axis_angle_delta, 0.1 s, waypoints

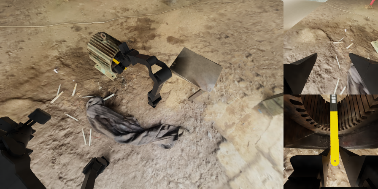R 381 -324 95, 57 4 -82, 4 -100 -1, 18. L 350 269 293, 77 2 -64, 1 -100 -2, 86. Camera -62 -14 769, 22 -30 -93, -77 -64 3

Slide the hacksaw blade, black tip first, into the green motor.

right position: 0.0 0.0 0.0; rotation: 0.11 -0.97 0.22 0.2; gripper: 4.4
left position: 0.0 0.0 0.1; rotation: 0.06 -0.77 0.64 0.1
